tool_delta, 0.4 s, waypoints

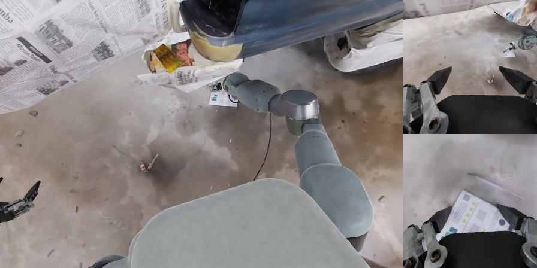R 101 1190 571, -15 89 42, 94 -1 34, 101. L -485 668 43, 7 59 80, 100 0 -8, 101. Camera 1191, 0 97 25, 100 0 0

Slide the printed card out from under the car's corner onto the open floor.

R476485488501499500500
